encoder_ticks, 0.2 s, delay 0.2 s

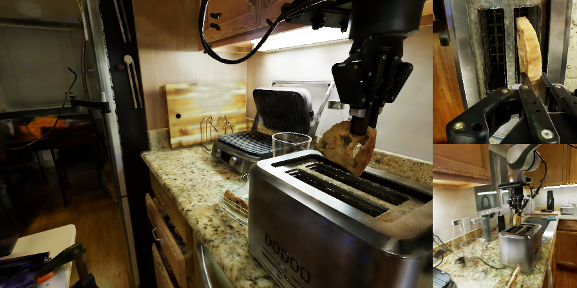R joints -20 9 4 -104 -1 113 78, 578 -171 279, -1 0 -100, 100 -7 -1, 15. Camera 249 -345 351, 44 84 -30, 88 -47 -2
1818,2148,2093,862,2039,3335,2932,15

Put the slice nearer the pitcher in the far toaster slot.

1818,2185,2093,817,2038,3427,2923,14
